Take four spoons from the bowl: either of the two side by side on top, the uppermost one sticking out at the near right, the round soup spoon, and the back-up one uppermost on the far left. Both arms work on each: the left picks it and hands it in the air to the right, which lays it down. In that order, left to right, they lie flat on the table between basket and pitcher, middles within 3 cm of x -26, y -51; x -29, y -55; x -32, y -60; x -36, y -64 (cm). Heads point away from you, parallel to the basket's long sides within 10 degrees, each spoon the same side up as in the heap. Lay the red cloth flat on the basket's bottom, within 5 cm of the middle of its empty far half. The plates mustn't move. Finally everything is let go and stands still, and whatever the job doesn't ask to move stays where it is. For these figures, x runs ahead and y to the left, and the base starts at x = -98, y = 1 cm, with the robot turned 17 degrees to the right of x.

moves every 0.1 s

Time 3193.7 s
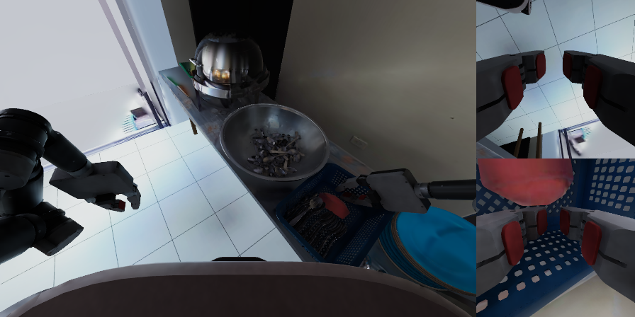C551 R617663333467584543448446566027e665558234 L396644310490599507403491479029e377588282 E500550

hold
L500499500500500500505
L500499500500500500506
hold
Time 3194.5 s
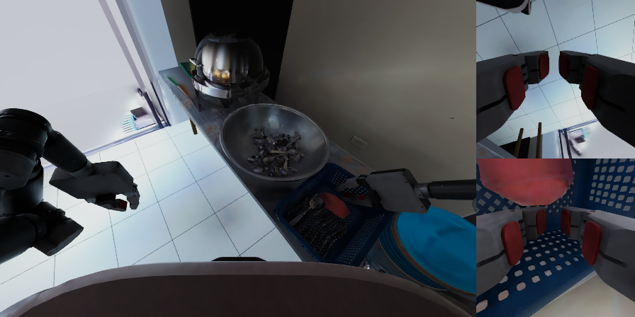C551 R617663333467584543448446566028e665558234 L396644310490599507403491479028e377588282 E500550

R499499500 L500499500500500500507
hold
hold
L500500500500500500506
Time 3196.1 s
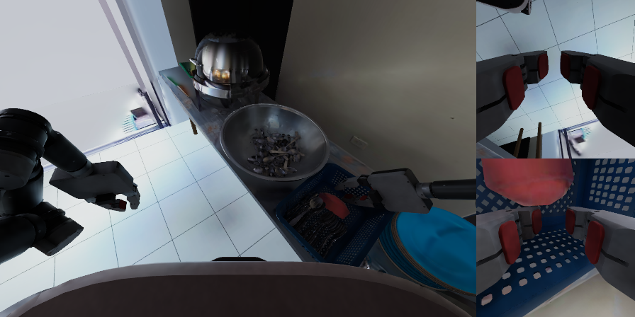C551 R617662333468585542448447567044e665558233 L396644310490599507403491479025e377588282 E500550

R500479498500500501508 L500499500500500500505
R499477498 L500499500500500500505
R496474498499500499537
R494472497499500499537
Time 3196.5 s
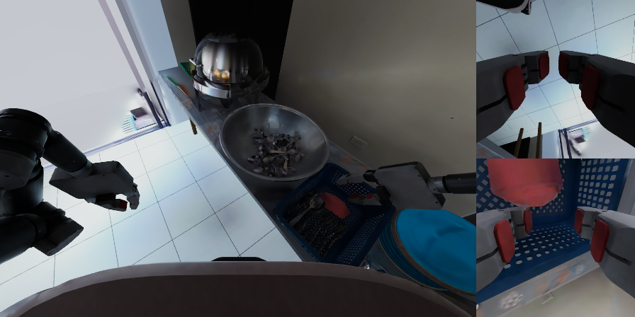C551 R616652331468585541448447568080e665559231 L396644310490599507403491479028e377588282 E500550

R493470498499500498511 L500500500500500500508
R493470498
R492469498499499499500
R493470497498500499500 L500499500500500500506
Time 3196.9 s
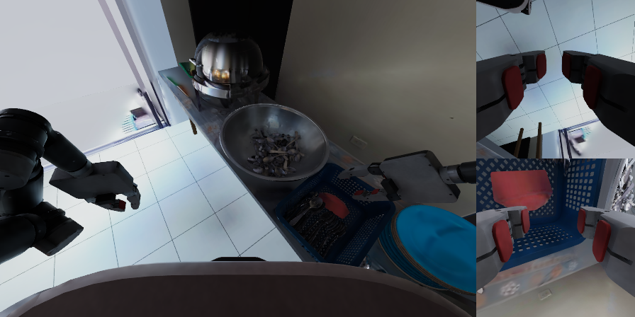C551 R613640329469587539448450569083e665556233 L396644310490599507403491479032e377588282 E500550

R497483500 L500499500500500500506
R499494501
hold
L499500500500500500509
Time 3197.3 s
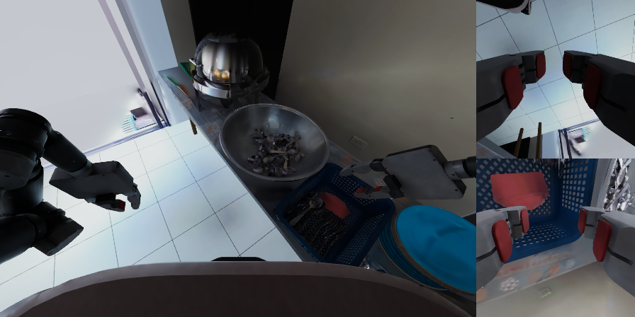C551 R612636330470587539448450569084e665554234 L396644310490599507403491479034e377588282 E500550

hold
hold
L500499500500500500508
hold
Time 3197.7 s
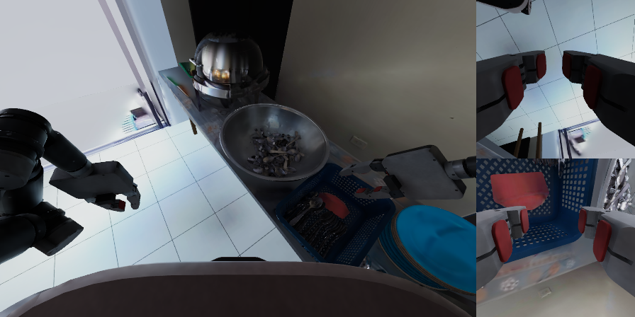C551 R612636330470587539448450569083e665554234 L396644310490599507403491479027e377588282 E500550

hold
L500500500500500500507
hold
hold
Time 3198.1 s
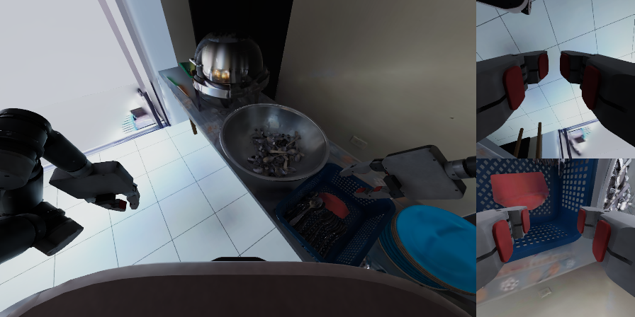C551 R612636330470587539448451569084e665554234 L396644310490599507403491479027e377588282 E500550

L500499500500500500505
L500499500500500500506
hold
hold
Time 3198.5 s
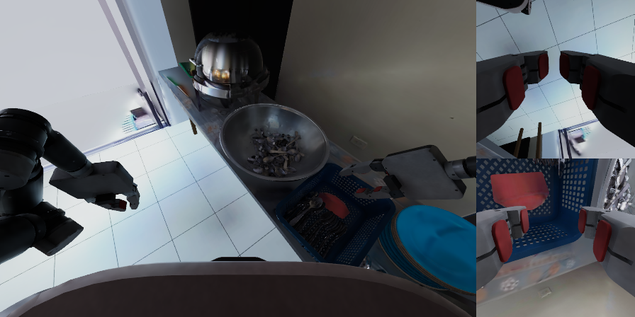C551 R612636330470587539448451569085e665554234 L396644310490599507403491479024e377588282 E500550

L500500500500500500509
hold
hold
L500499500500500500508
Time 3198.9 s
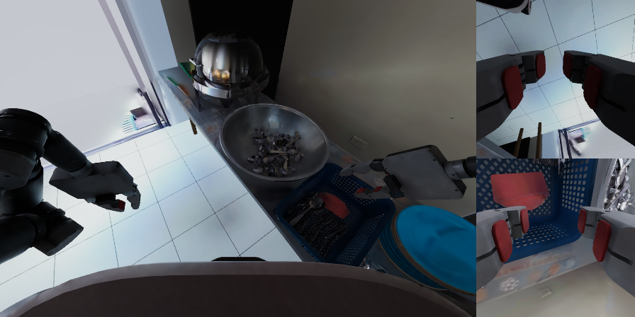C551 R612636330470587539448451569083e665554234 L396644310490599507403491479033e377588282 E500550

hold
hold
L500500500500500500507
hold
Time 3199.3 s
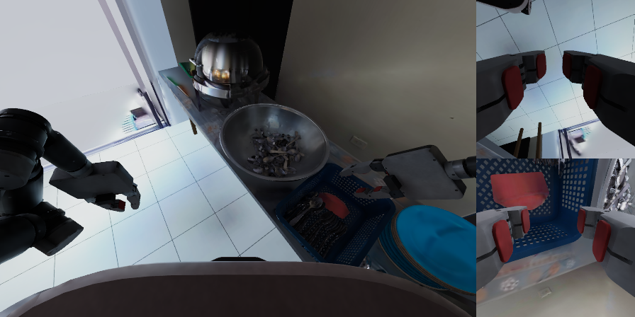C551 R612636330470587539448451569084e665554234 L396644310490599507403491479027e377588282 E500550

hold
L500499500500500500507
hold
hold
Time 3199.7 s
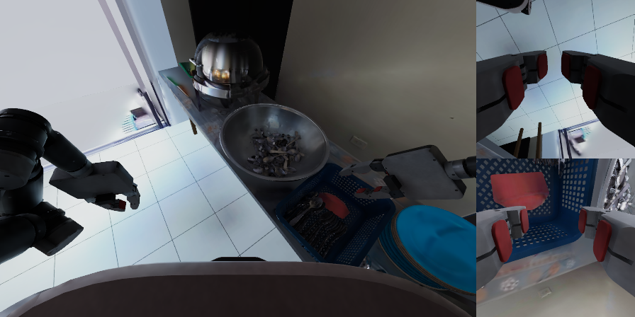C551 R612636330470587539448451569085e665554234 L396644310490599507403491479026e377588282 E500550

hold
L500500500500500500508
hold
hold
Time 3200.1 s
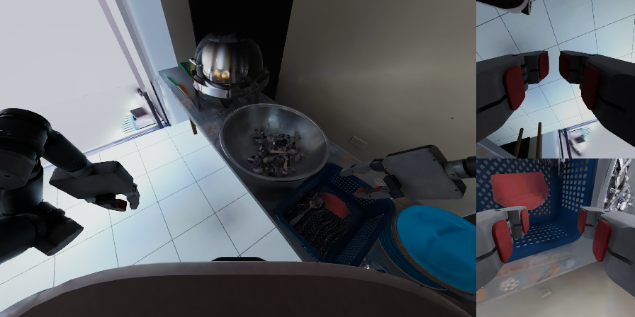C551 R612636330470587539448451569083e665554234 L396644310490599507403491479028e377588282 E500550

L500499500500500500507
hold
hold
L500500500500500500506
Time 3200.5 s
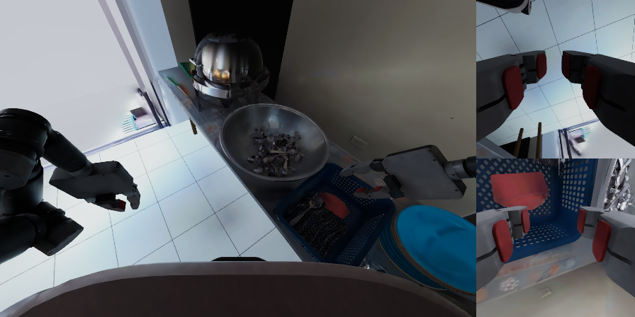C551 R612636330470587539448451569084e665554234 L396644310490599507403491479032e377588282 E500550

L500500500500500500506
hold
hold
L500500500500500500509
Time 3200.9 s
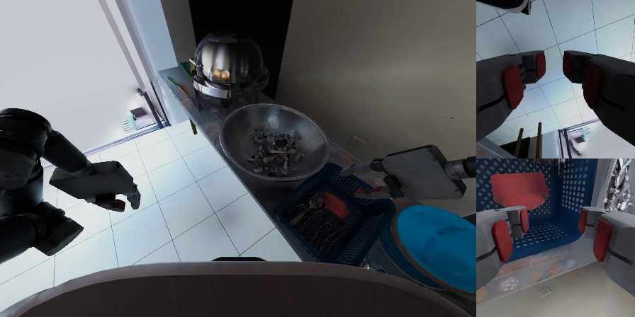C551 R612636330470587539448451569086e665554234 L396644310490599507403491479034e377588282 E500550

hold
hold
L500499500500500500508
hold
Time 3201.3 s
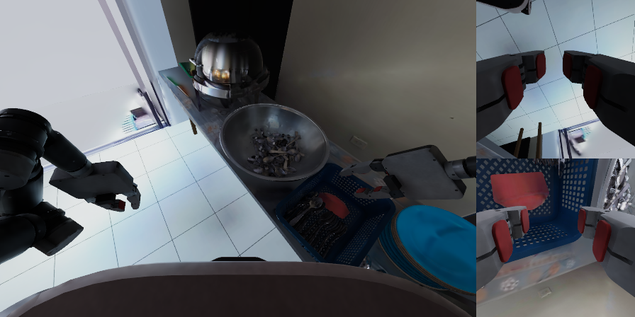C551 R612636330470587539448451569083e665554234 L396644310490599507403491479029e377588282 E500550

hold
L500500500500500500505
L500500500500500500506
hold
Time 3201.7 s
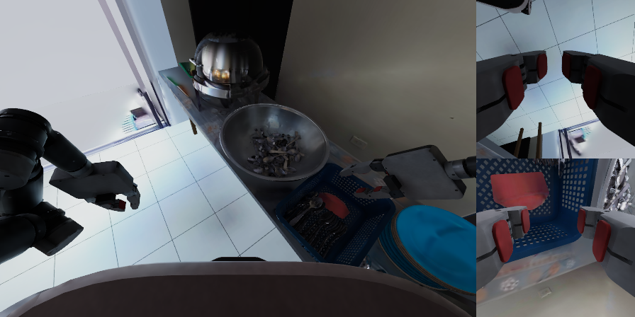C551 R612636330470587539448451569082e665554234 L396644310490599507403491479029e377588282 E500550

hold
L500499500500500500509
hold
hold
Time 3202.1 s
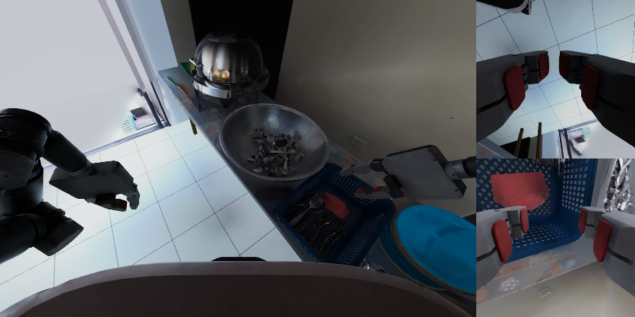C551 R612636330470587539448451569084e665554234 L396644310490599507403491479028e377588282 E500550

L500500500500500500508
hold
hold
L500499500500500500505
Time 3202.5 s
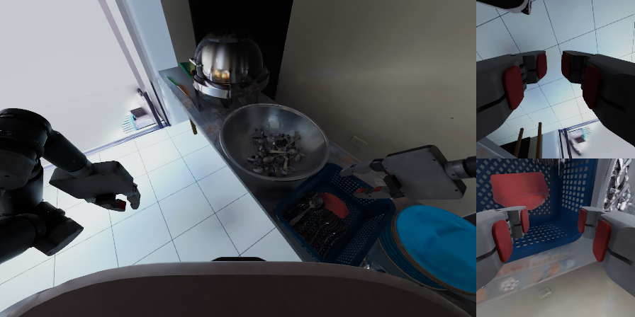C551 R612636330470587539448451569083e665554234 L396644310490599507403491479031e377588282 E500550

L500500500500500500505
L500500500
hold
L500499500500500500506
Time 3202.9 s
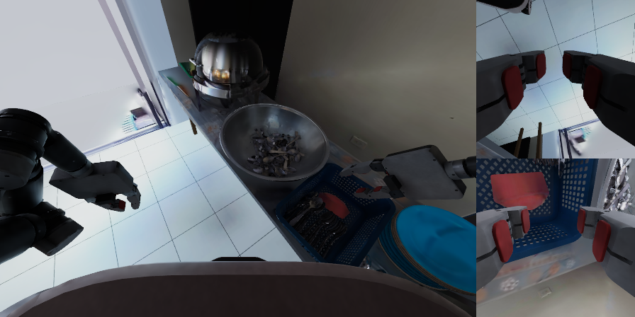C551 R612636330470587539448451569082e665554234 L396644310490599507403491479033e377588282 E500550

hold
hold
L500500500500500500505
L500500500500500500506
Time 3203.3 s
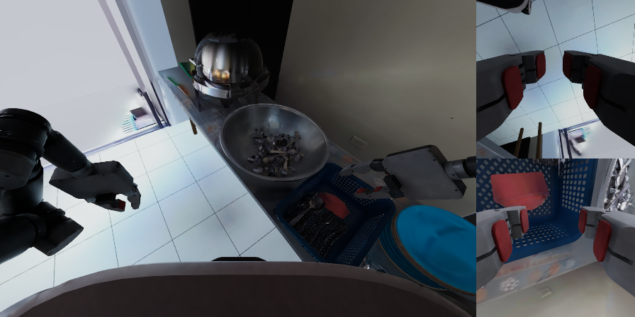C551 R612636330470587539448451569086e665554234 L396644310490599507403491479033e377588282 E500550

hold
hold
L500499500500500500508
hold
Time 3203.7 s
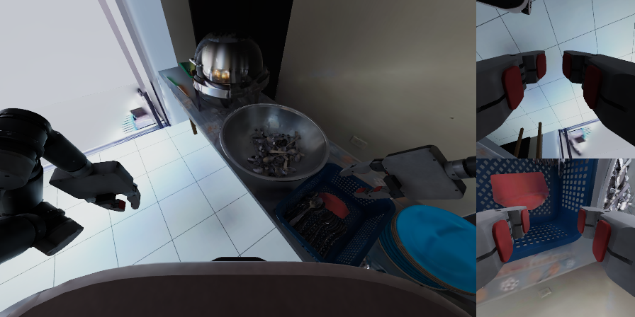C551 R612636330470587539448451569083e665554234 L396644310490599507403491479032e377588282 E500550

hold
L500500499500500500507
hold
hold
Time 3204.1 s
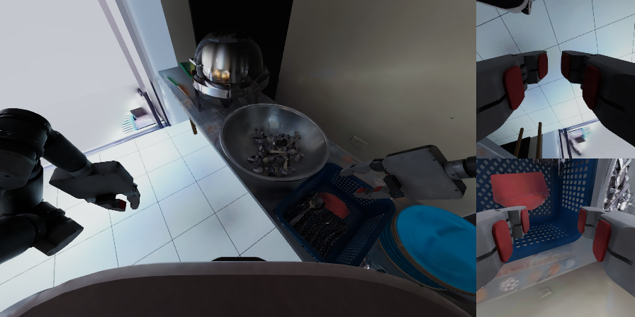C551 R612636330470587539448451569084e665554234 L396644310490599507403491479026e377588282 E500550

hold
L500500500500500500507
hold
hold
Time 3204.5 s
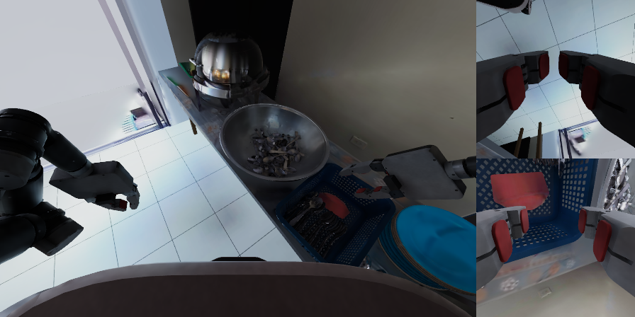C551 R612636330470587539448451569084e665554234 L396644310490599507403491479028e377588282 E500550

L500499500500500500508
hold
hold
L500500500500500500507
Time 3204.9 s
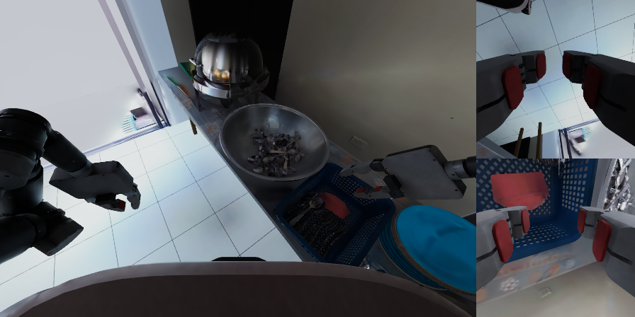C551 R612636330470587539448451569083e665554234 L396644310490599507403491479033e377588282 E500550

hold
hold
L500499500500500500505
L500499500500500500506
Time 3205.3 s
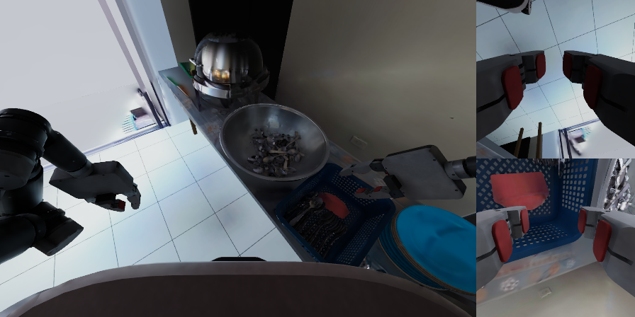C551 R612636330470587539448451569085e665554234 L396644310490599507403491479031e377588282 E500550

hold
hold
L500500500500500500508
R501489505502500501508
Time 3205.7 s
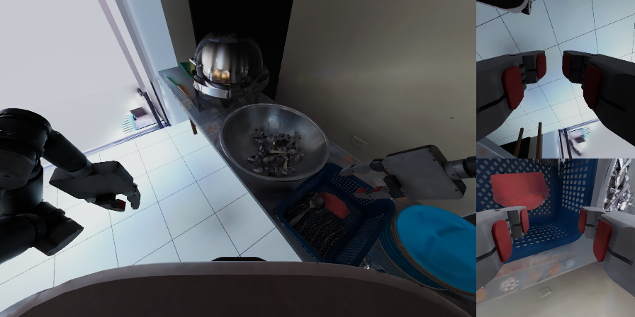C551 R612636330469587539448450569087e665554234 L396644310490599507403491479027e377588282 E500550

R503478510504500502506
R504473513504500502500 L500499500500500500507
R503473513504500503500
R503474513504499503500
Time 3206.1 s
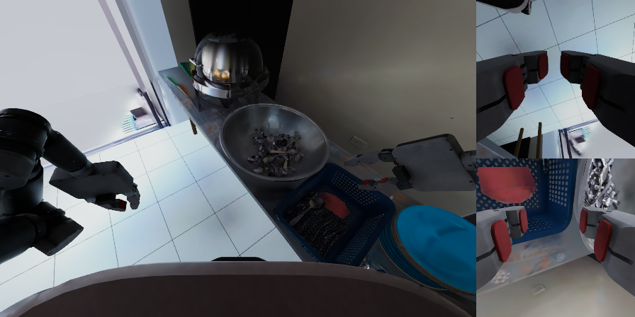C551 R613627334467584543449445566088e664553234 L396644310490599507403491480025e377588282 E500550

R504474513504500503500 L500500500500500500505
R503485508 L500500500500500500506
R501495502
hold
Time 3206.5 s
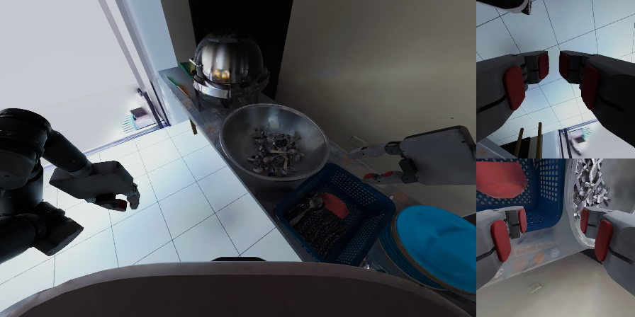C551 R615620337464581546450442564091e664553234 L396644310490599507403491480028e377588282 E500550

L500499500500500500508
hold
hold
L500500500500500500506
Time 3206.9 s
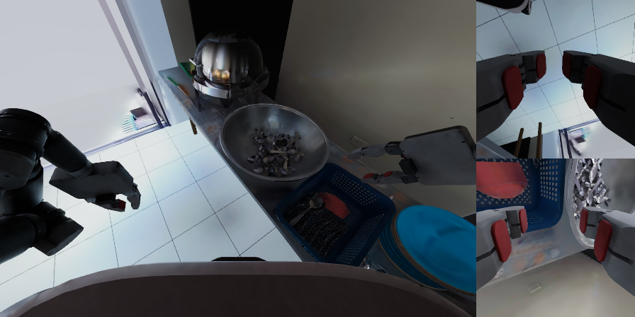C551 R615620337464581546450442564089e664553234 L396644310490599507402491480032e377588282 E500550

hold
hold
hold
L500500500500500500508
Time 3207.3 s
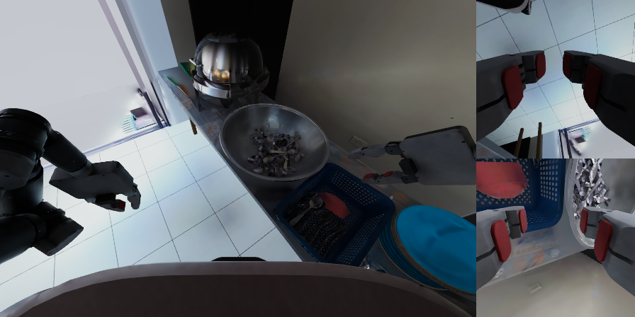C551 R615620337464581546450442564091e664553234 L396644310490599507402491480032e377588282 E500550

hold
hold
L500499500500500500507
hold
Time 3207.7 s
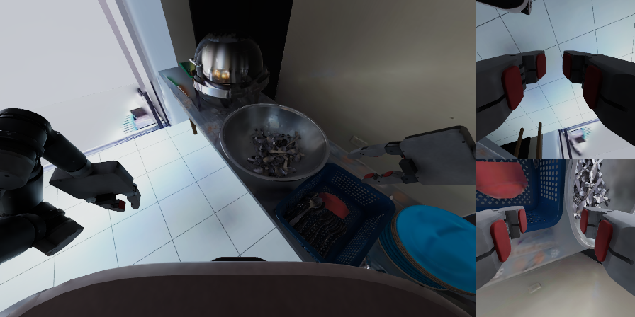C551 R615620337464581546450442564090e664553234 L396644310490599507402491480028e377588282 E500550

hold
L500500500500500500506
L500500500500500500505
hold
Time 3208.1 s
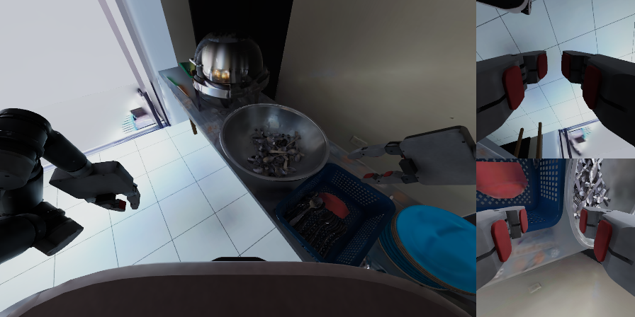C551 R615620337464581546450442564090e664553234 L396644310490599507402491480026e377588282 E500550

hold
L500499500500500500508
hold
hold
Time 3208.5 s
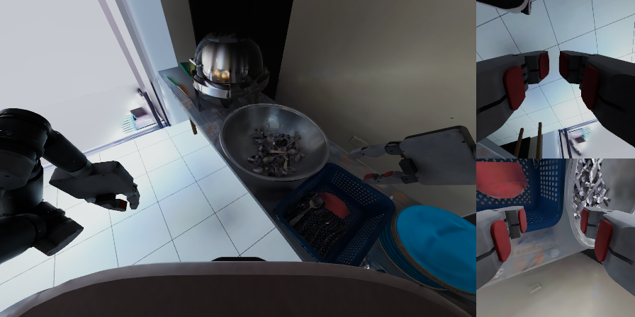C551 R615620337464581546450442564090e664553234 L396644310490599507402491480028e377588282 E500550

L500500500500500500507
hold
hold
L500499500500500500506 E225473
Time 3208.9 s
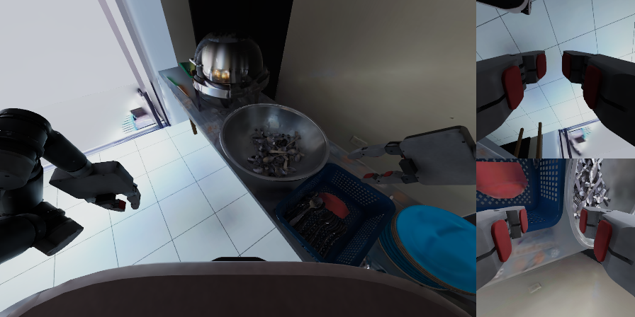C551 R615620337464581546450442564090e664553234 L396644310490599507402491480032e377588282 E494550

E225473
E269490
E338500
L500500500500500500507 E411500
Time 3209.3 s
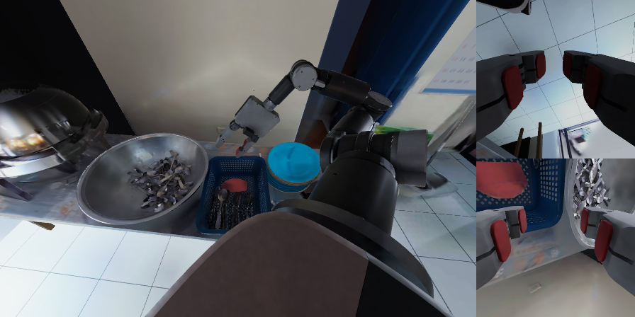C546 R487626389442581503419442504091e598558360 L367649204488599497452491412033e376593172 E449545

E475500
hold
L500499500500500500507
hold
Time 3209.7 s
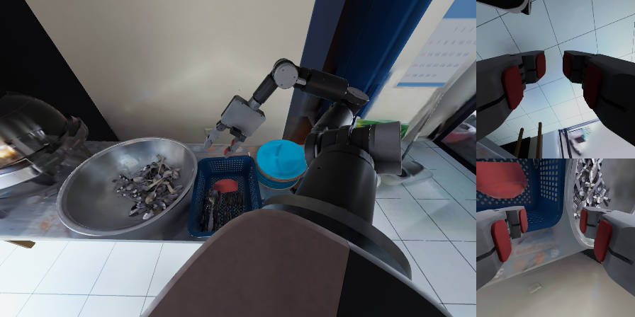C545 R473625386442581497419442496089e587557368 L371648190488599495461491408030e383593159 E445545

hold
hold
L500500500500500500506
hold
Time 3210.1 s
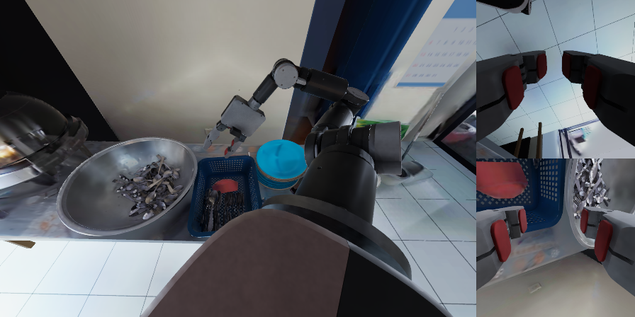C545 R473625386442581497419442496091e587557368 L371648190488599495461491408027e383593159 E445545

hold
L500499500500500500509
hold
hold
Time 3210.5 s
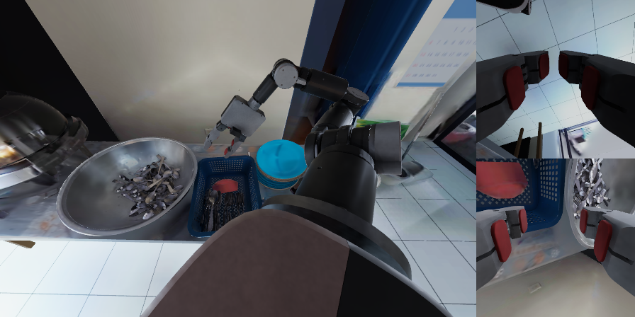C545 R473625386442581497419442496089e587557368 L371648190488599495461491408028e383593159 E445545

L500500500500500500508
hold
hold
L500500500500500500506
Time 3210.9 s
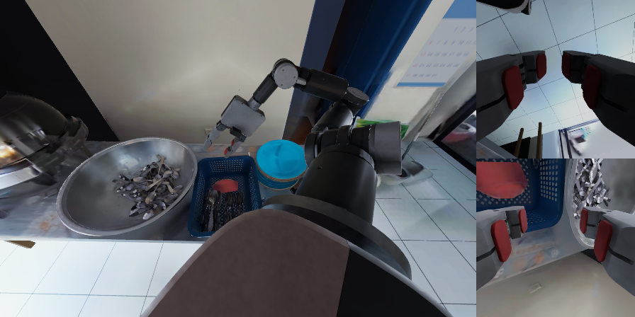C545 R473625386442581497419442496091e587557368 L371648190488599495461491408032e383593159 E445545

L500500500500500500505
hold
hold
L500499500500500500508
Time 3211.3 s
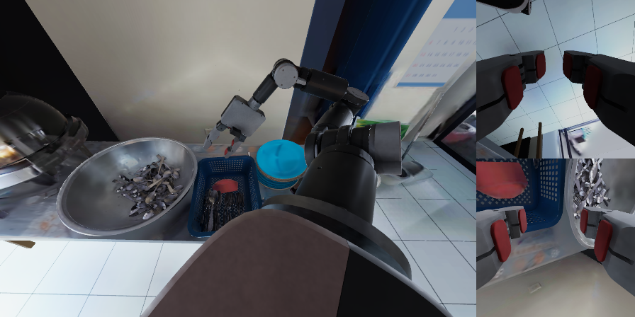C545 R473625386442581497419442496089e587557368 L371648190488599495461491408032e383593159 E445545

hold
hold
L500500500500500500508
hold
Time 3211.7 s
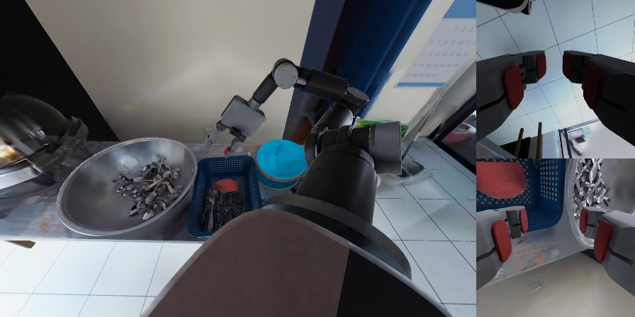C545 R473625386442581497419442496089e587557368 L371648190488599495461491408032e383593159 E445545

hold
L500499500500500500506
hold
hold
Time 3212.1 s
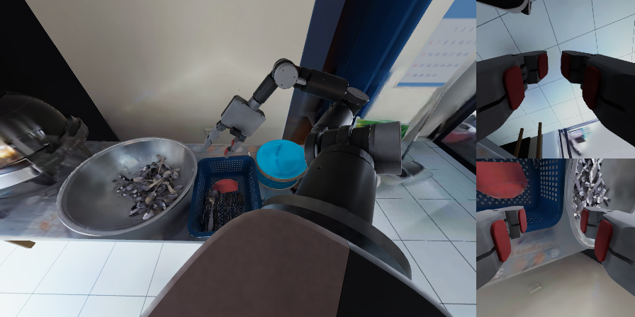C545 R473625386442581497419442496091e587557368 L371648190488599495461491408026e383593159 E445545

hold
L500500500500500500508
hold
hold
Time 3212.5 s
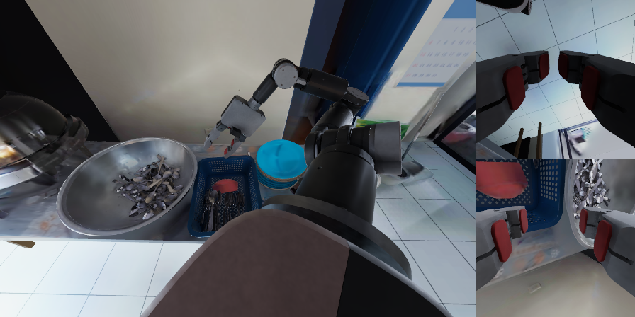C545 R473625386442581497419442496090e587557368 L371648190488599495461491408028e383593159 E445545

L500499500500500500509
hold
hold
L500500500500500500506
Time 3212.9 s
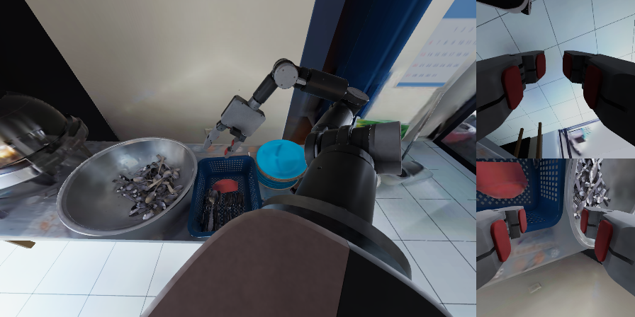C545 R473625386442581497419442496091e587557368 L371648190488599495461491408033e383593159 E445545

hold
hold
L500500500500500500505
L500500500500500500507
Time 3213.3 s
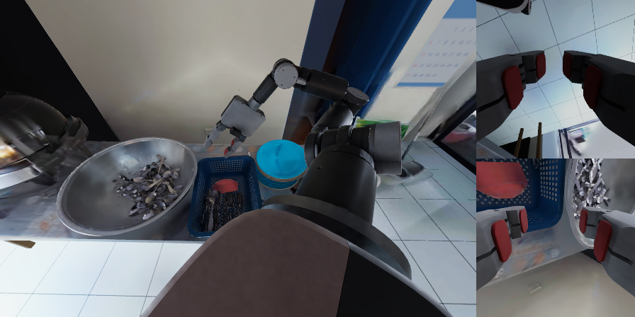C545 R473625386442581497419442496090e587557368 L371648190488599495461491408032e383593159 E445545

hold
hold
L500499500500500500508
hold
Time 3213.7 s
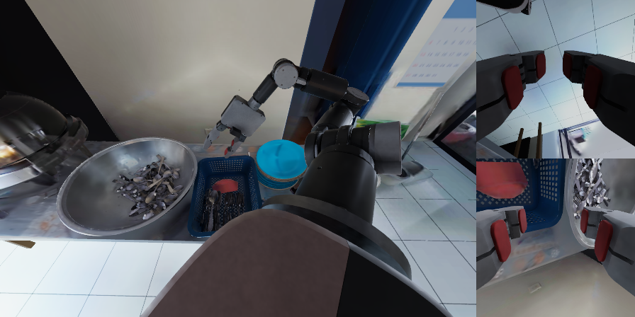C545 R473625386442581497419442496091e587557368 L371648190488599495461491408029e383593159 E445545

hold
L500500500500500500506
hold
hold
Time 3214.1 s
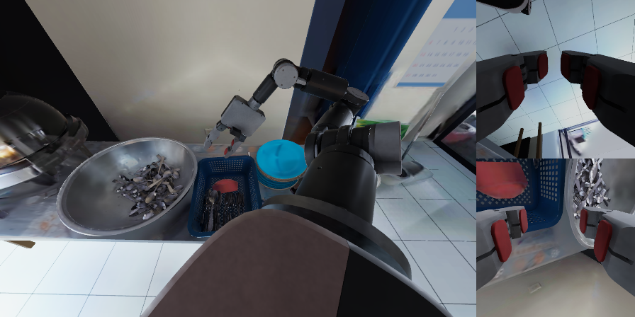C545 R473625386442581497419442496089e587557368 L371648190488599495461491408026e383593159 E445545

hold
L500499500500500500507
hold
B496503500
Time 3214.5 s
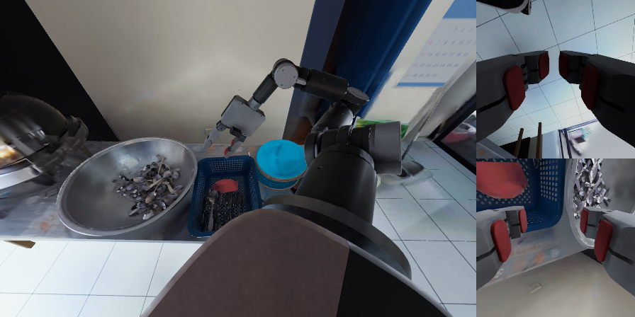C545 R473625386442581497419442496090e587557368 L371648190488599495461491408022e383593159 E445545

L500500500500500500509 B491505500
B487506500
B484507500
L500499500500500500506 B483506500
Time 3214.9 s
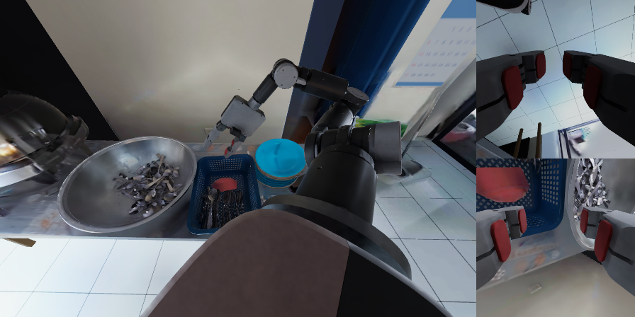C546 R475626388442581496419442495091e589558372 L376649191489599495462491408033e388594160 E445545

B482506500
B482506500
L500500500500500500506 B482506500
L500500500500500500507 B482506500
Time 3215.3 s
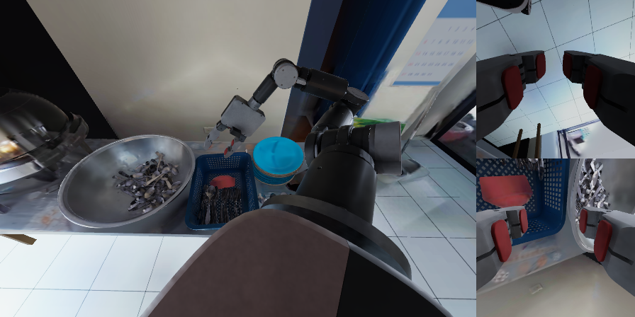C545 R473622391442581497419442496090e587554373 L372645195489599495462491408030e384590164 E445545

B482506500
B482506500
L500500500500500500506 B482507500
B482507500
